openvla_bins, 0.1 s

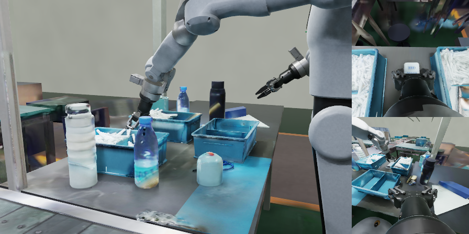R 344 -89 1359, -80 54 27, 17 -22 96, 102. L -169 83 1235, -37 86 34, 39 -19 90, 90. Camera 352, 0 -98 -20

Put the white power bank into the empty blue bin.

128 128 128 128 128 128 255 126 130 129 128 128 128 213
